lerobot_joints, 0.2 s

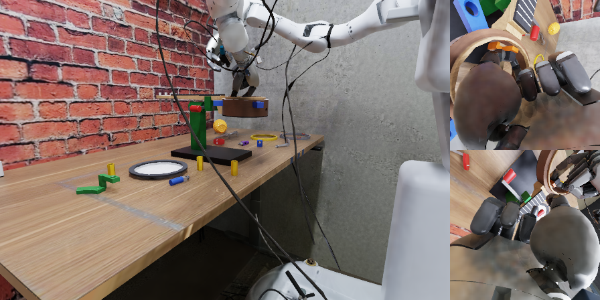R joints 18 -32 -54 -80 -2 -12 78, 570 -29 339, -50 5 -86, -83 -32 46, 24, tips -63 -146 228, -60 -177 227, -30 -140 134, -6 -137 139, 10 -146 127. L joints -6 60 64 -120 84 -46 12, 488 25 215, 70 -8 -71, -6 -100 4, 10, tips -54 160 214, -54 180 216, -28 153 120, -7 157 116, 12 161 110. Camera 28 820 242, 52 -83 -22, -85 -53 0
{"right_j1.pos": 17.7, "right_j2.pos": -31.9, "right_j3.pos": -54.2, "right_j4.pos": -79.8, "right_j5.pos": -2.1, "right_j6.pos": -12.2, "right_j7.pos": 78.3, "right_grip.pos": 25, "right_thumb_x.pos": -63.3, "right_thumb_y.pos": -146.0, "right_thumb_z.pos": 227.9, "right_index_x.pos": -59.9, "right_index_y.pos": -176.8, "right_index_z.pos": 226.8, "right_middle_x.pos": -29.6, "right_middle_y.pos": -139.7, "right_middle_z.pos": 134.4, "right_ring_x.pos": -6.0, "right_ring_y.pos": -137.0, "right_ring_z.pos": 139.4, "right_little_x.pos": 9.6, "right_little_y.pos": -146.5, "right_little_z.pos": 127.1, "left_j1.pos": -5.6, "left_j2.pos": 60.5, "left_j3.pos": 63.6, "left_j4.pos": -119.9, "left_j5.pos": 83.9, "left_j6.pos": -46.4, "left_j7.pos": 12.2, "left_grip.pos": 11, "left_thumb_x.pos": -54.1, "left_thumb_y.pos": 160.5, "left_thumb_z.pos": 214.1, "left_index_x.pos": -54.1, "left_index_y.pos": 180.1, "left_index_z.pos": 215.7, "left_middle_x.pos": -28.0, "left_middle_y.pos": 153.3, "left_middle_z.pos": 119.7, "left_ring_x.pos": -7.5, "left_ring_y.pos": 157.1, "left_ring_z.pos": 116.3, "left_little_x.pos": 11.9, "left_little_y.pos": 161.2, "left_little_z.pos": 110.0}

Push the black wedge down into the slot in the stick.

{"right_j1.pos": 17.7, "right_j2.pos": -31.9, "right_j3.pos": -54.2, "right_j4.pos": -79.8, "right_j5.pos": -2.1, "right_j6.pos": -12.2, "right_j7.pos": 78.3, "right_grip.pos": 27, "right_thumb_x.pos": -63.3, "right_thumb_y.pos": -146.1, "right_thumb_z.pos": 227.8, "right_index_x.pos": -59.7, "right_index_y.pos": -176.1, "right_index_z.pos": 226.5, "right_middle_x.pos": -29.6, "right_middle_y.pos": -139.8, "right_middle_z.pos": 134.2, "right_ring_x.pos": -6.0, "right_ring_y.pos": -137.0, "right_ring_z.pos": 139.4, "right_little_x.pos": 9.6, "right_little_y.pos": -146.5, "right_little_z.pos": 127.1, "left_j1.pos": -5.7, "left_j2.pos": 60.5, "left_j3.pos": 63.6, "left_j4.pos": -119.9, "left_j5.pos": 83.9, "left_j6.pos": -46.4, "left_j7.pos": 12.2, "left_grip.pos": 0, "left_thumb_x.pos": -54.4, "left_thumb_y.pos": 160.0, "left_thumb_z.pos": 214.4, "left_index_x.pos": -54.0, "left_index_y.pos": 179.7, "left_index_z.pos": 215.6, "left_middle_x.pos": -28.0, "left_middle_y.pos": 153.3, "left_middle_z.pos": 119.7, "left_ring_x.pos": -7.5, "left_ring_y.pos": 157.0, "left_ring_z.pos": 116.3, "left_little_x.pos": 11.9, "left_little_y.pos": 161.2, "left_little_z.pos": 110.0}
